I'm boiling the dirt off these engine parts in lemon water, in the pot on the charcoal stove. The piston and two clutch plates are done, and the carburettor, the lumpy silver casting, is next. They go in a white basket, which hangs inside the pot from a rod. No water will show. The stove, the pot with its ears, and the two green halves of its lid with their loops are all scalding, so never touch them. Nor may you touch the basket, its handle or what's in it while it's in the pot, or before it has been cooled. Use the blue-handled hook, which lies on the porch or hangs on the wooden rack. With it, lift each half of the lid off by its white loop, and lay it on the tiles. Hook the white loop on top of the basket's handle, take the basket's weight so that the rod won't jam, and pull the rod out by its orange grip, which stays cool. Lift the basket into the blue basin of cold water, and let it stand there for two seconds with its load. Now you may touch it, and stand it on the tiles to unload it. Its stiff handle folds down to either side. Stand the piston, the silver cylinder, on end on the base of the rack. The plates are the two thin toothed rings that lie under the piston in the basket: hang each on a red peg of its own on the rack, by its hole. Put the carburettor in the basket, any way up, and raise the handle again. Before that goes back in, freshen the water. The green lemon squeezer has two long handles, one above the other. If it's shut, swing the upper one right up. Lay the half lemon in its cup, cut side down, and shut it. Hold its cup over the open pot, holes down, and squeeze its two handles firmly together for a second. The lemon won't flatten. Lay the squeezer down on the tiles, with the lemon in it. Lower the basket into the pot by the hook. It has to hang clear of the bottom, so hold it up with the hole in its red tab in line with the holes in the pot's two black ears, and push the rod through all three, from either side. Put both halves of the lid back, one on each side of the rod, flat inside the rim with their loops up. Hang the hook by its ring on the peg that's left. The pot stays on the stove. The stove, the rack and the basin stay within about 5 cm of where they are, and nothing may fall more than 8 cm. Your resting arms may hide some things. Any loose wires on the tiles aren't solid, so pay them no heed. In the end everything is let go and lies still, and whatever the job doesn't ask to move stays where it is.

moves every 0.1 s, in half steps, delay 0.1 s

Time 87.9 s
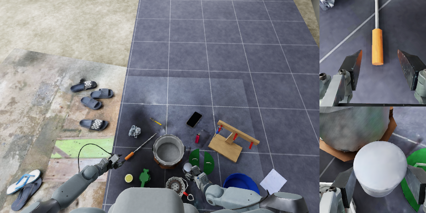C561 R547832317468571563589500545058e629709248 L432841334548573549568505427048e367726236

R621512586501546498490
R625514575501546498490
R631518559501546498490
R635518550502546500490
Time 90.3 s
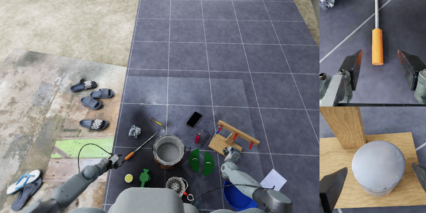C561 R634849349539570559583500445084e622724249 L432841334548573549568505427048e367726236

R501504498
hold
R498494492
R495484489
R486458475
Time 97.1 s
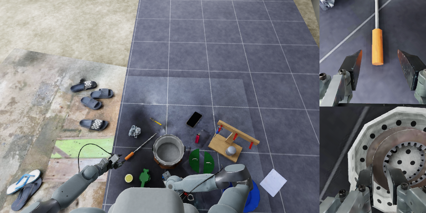C561 R519860281501600501585499553018e596735282 L432841334548573549568505427048e367726236

R498424499
R496438499
R492456502
R496478501e498482517
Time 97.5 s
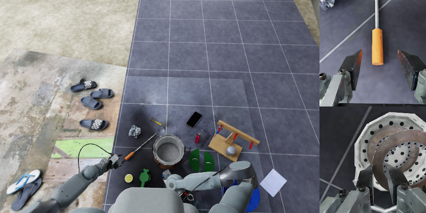C561 R519848281501600501585499553018e599729284 L432841334548573549568505427048e367726236

R496490501e495488515
hold
hold
hold
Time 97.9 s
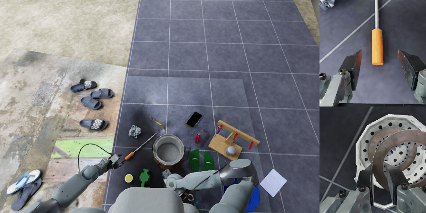C561 R519846281500600501585499553018e599727286 L432841334548573549568505427048e367726236

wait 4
R510494508503500497490
R522490515509502496490
R547476534521506493490
R568464545528508489490
R583452554536508487490
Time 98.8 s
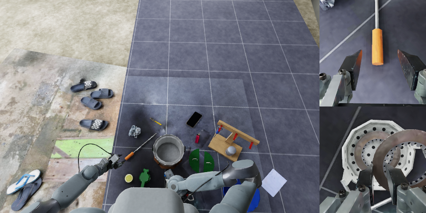C561 R525843287505599512586490551018e603725284 L432841334548573549568505427048e367726236

R591448561540510486490
R599450561541510484490
R600450565541510484490
R601454562541512484490
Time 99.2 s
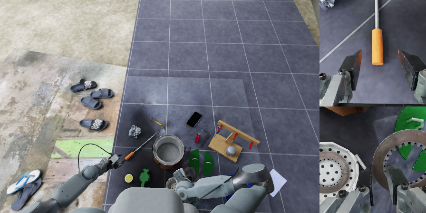C561 R544832301517590540586467538018e611720279 L432841334548573549568505427048e367726236

R604458566543512483490
R604464564543512481490
R610470564541512482490e525508451
R611472568543512481490e522514445
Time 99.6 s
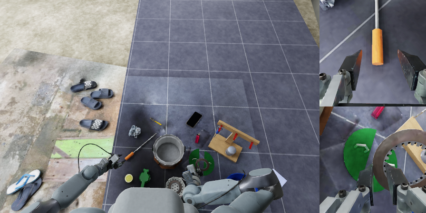C561 R564823316530571564584448518018e616717273 L432841334548573549568505427048e367726236

R617474569545516481490
R612478572545514481490
R614478573545514481490e503538444
R618480572545514481490
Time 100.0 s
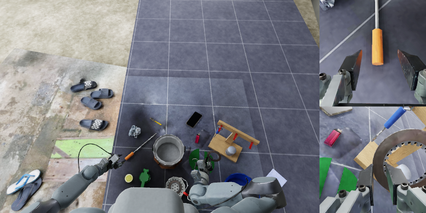C561 R585817332542542580577437492018e618722264 L432841334548573549568505427048e367726236

R624482571544516479490
R610484566540514480490e476556460
R602486556537514483490
R576492535526510488490
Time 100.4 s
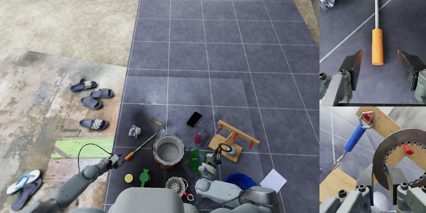C561 R605812346552511584568435466018e615731256 L432841334548573549568505427048e367726236

R551494525517506492490
R525498510507504496490e491518481
R511498504e497512480
R507502496
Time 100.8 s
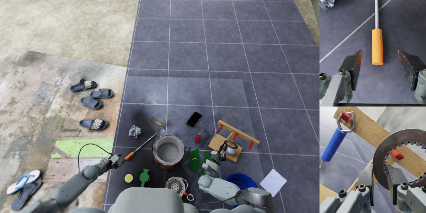C561 R613811351556500583564436457018e612736254 L432841334548573549568505427048e367726236

R504500499
hold
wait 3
R508500506
R511500512
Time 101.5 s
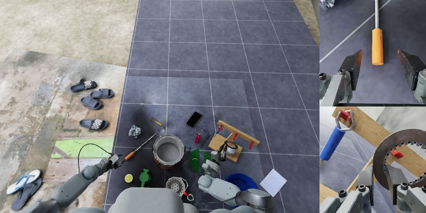C561 R613811351556500583564436457017e612737253 L432841334548573549568505427048e367726236

R521500526
R528500541498502500490e494512485
R534498549e492514483
R539502544
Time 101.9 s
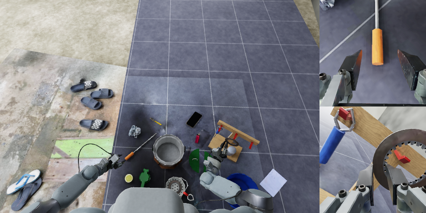C561 R617811357556501583564435458017e611737253 L432841334548573549568505427048e367726236

R534506539
R530504540500502500490
R522508530e484516500
R515512521e480522494
